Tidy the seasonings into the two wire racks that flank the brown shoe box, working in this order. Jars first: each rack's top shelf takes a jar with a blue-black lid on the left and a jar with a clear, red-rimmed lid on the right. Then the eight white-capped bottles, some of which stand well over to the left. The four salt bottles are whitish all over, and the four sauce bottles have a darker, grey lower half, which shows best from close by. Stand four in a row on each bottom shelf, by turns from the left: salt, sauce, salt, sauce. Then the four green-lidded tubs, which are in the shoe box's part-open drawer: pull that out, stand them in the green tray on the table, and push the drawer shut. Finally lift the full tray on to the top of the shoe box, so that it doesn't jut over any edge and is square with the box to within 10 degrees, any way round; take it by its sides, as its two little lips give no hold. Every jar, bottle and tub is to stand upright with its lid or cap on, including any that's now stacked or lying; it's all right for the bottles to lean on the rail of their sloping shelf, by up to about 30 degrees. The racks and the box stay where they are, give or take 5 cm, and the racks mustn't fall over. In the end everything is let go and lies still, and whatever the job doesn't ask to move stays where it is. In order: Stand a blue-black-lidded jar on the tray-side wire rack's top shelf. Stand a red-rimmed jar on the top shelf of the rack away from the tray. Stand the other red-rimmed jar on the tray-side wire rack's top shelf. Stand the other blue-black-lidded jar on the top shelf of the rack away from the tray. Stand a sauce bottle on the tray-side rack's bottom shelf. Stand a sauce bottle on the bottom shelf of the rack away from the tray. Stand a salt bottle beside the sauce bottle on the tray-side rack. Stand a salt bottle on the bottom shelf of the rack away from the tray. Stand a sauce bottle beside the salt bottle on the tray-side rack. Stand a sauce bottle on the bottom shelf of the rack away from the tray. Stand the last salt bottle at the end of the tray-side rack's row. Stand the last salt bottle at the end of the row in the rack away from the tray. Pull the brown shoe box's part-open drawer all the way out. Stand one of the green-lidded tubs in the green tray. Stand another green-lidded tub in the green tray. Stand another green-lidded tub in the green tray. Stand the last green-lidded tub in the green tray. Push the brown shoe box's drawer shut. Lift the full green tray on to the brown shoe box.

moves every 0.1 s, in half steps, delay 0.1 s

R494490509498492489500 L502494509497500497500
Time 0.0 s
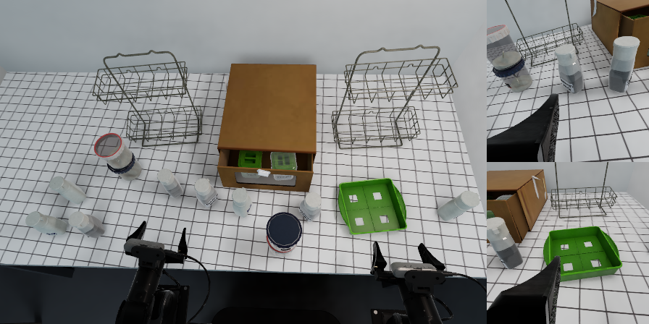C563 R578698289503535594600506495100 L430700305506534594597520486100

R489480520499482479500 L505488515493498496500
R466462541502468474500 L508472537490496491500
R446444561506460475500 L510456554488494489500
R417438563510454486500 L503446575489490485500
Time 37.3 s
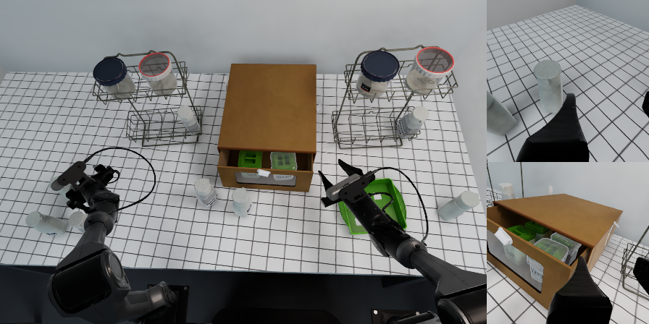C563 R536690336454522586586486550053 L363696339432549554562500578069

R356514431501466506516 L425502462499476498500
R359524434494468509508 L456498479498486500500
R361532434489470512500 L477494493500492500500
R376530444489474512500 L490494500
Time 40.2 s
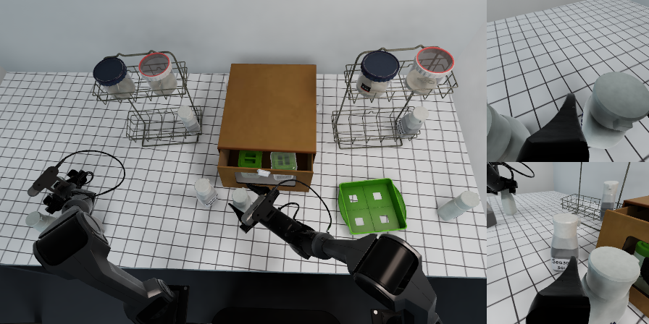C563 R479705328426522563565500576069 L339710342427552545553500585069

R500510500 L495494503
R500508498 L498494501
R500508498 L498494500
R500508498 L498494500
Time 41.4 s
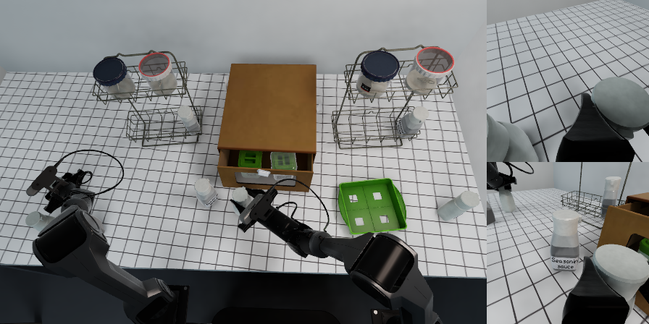C563 R479706329426523563565500576041 L338709342426550545552500585042

hold
hold
R502476499 L502476500
R502452499 L502452500
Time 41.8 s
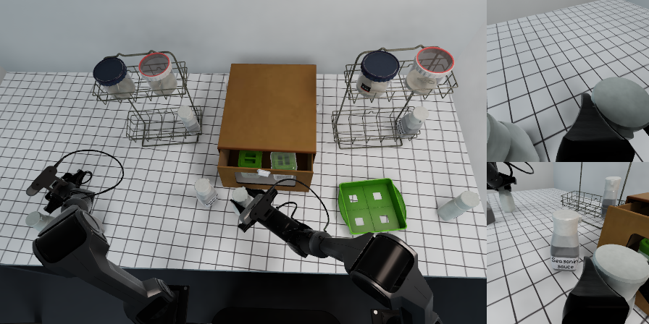C563 R479706329426524563565500576041 L338709342426550545552501585042

R517420498501504504490 L520426513501510506490
R531386497507510512490 L532400528505516514490
R567358495515520522490 L566386559508530529490
R596350494522530528490 L596388580509542539490
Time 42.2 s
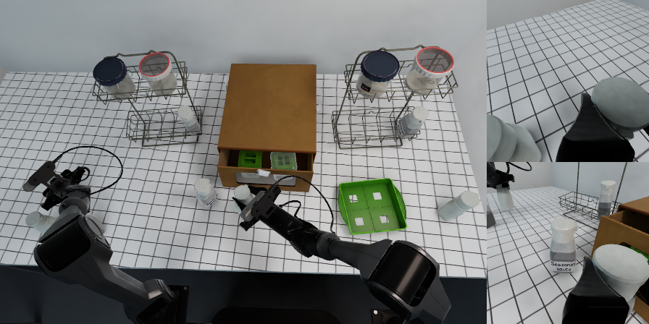C563 R482698328428525565567501574041 L342702343428551547556503583042

R623360494527538527490 L622404595514552546490
R636364497532542528490 L633416599519558552490
R650376509539544519490 L641424601527562550490
R658386519542548512490 L646424602536566550490
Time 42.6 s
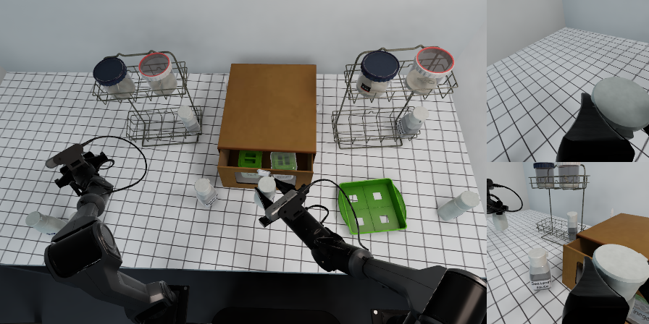C563 R503678326442509581582502558041 L363691361438531572578517560042

R665406539543550502490 L651430601542568541490
R671422551540552495490 L656442598546572533490
R670446565534550496490 L644458585541568520490
R664462570527546498490 L632466574535564508490
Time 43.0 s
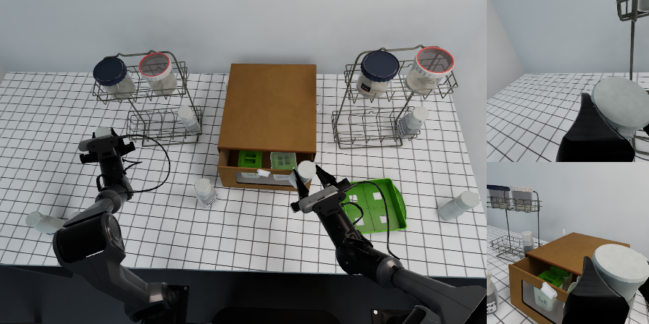C563 R530670334467497594594492533041 L386686377467507594592524531042

R656478578521542505490 L606468558525552500490
R645496582516536510490 L584468546519540496490
R635506588513530515490 L551466527515524497490
R630504592512526517490 L528466513513512499490
